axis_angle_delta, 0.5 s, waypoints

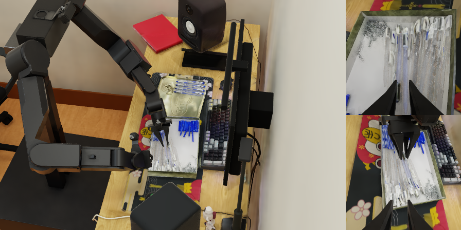R 456 -278 103, 29 70 -65, 91 0 40, 21. L 493 -139 37, 37 -57 -73, -92 -33 -21, 18. Camera 788 -1496 1726, -13 66 -74, 98 19 0

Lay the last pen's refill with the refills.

right position: 0.0 0.0 0.0; rotation: -0.49 -0.35 0.80 0.1; gripper: 2.2
left position: 0.2 0.4 -0.4; rotation: 0.92 -0.06 0.38 1.0; gripper: 1.8
